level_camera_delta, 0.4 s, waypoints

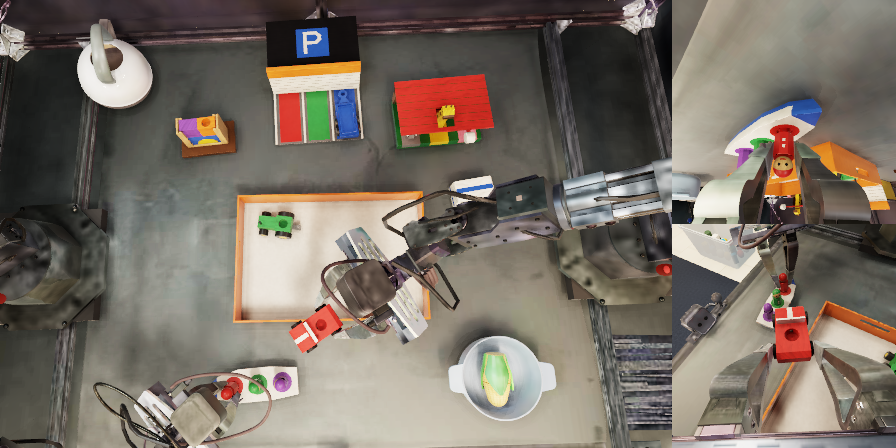R -16 589 4, -70 55 -46, -55 0 84, 42. L -174 682 -105, 41 79 46, -73 -2 69, 17. Camera 725, -2 98 22, 100 2 0

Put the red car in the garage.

R500500500500498500489 L501503509487500505486
